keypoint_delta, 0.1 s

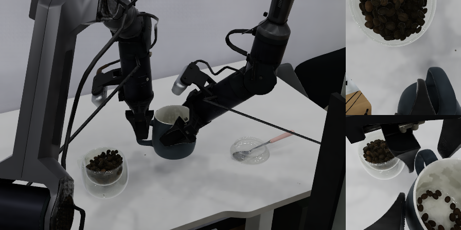R 0 547 829, -72 66 20, 27 1 96, 90. L -66 549 831, 4 100 1, -8 -1 100, 46. Camera 669, 0 53 85, 100 0 0

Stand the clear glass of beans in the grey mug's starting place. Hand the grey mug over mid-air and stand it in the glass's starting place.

R501499504510499543490498463 L483479496497500506498501498
